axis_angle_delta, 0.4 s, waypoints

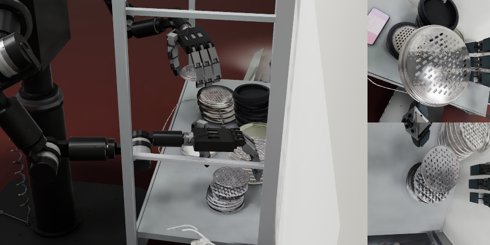R 599 -157 112, -4 0 -100, -91 41 4, 114, tips -110 -42 144, -160 -172 127, -137 -196 130, -110 -215 122. L 428 253 232, -4 7 -100, 91 -40 -7, 94, tips -109 42 144, -149 160 132, -124 182 131, -97 199 123. Camera 724 -1756 1183, -13 86 -49, 99 15 0

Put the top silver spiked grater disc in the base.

right position: 0.8 0.0 -0.7; rotation: 0.33 0.66 0.68 0.7; gripper: 11.4; thumb: 0.0 0.0 0.0; index: 0.0 0.0 0.0; middle: 0.0 0.0 0.0; ring: 0.0 0.0 0.0
left position: -0.2 -0.2 0.2; rotation: -0.54 -0.20 -0.81 0.4; gripper: 9.3; thumb: 0.0 0.1 0.0; middle: -0.1 0.1 0.0; ring: 0.0 0.0 0.0
